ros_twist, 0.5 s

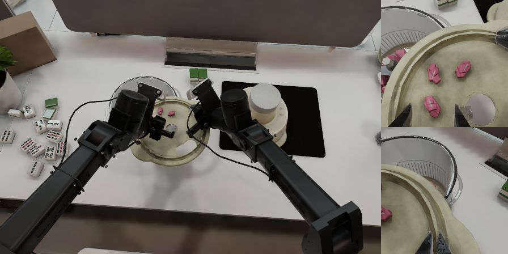R 474 34 195, 54 66 -52, 76 -65 -4, 6. L 414 143 220, 62 -21 -76, -31 -95 1, 34. Camera 62 18 901, 44 3 -90, 8 -100 1

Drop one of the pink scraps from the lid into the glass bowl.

right_twist: {linear: {x: 0.000, y: 0.000, z: 0.002}, angular: {x: 0.00, y: 0.00, z: 0.00}}
right_gripper: {position: 0.000}
left_twist: {linear: {x: 0.011, y: -0.004, z: -0.039}, angular: {x: 0.00, y: 0.00, z: 0.00}}
left_gripper: {position: 0.030}
